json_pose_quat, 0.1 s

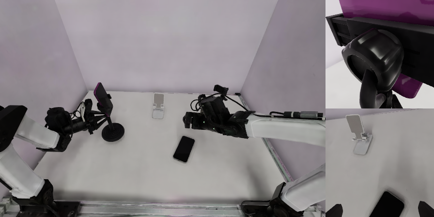R 330 -140 173, 74 30 -61, 18 -95 -24, 94. L 342 259 177, 55 -83 -4, -84 -55 -4, 19. Camera -171 3 672, 75 0 -66, 1 -100 2
{"right": {"position": [0.330, -0.140, 0.173], "rotation": [0.151, -0.896, -0.031, -0.416], "gripper": 0.094}, "left": {"position": [0.342, 0.259, 0.177], "rotation": [0.317, 0.627, -0.355, 0.617], "gripper": 0.019}}

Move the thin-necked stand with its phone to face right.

{"right": {"position": [0.330, -0.166, 0.160], "rotation": [0.107, -0.941, 0.032, -0.320]}, "left": {"position": [0.337, 0.270, 0.149], "rotation": [0.319, 0.638, -0.342, 0.612], "gripper": 0.000}}
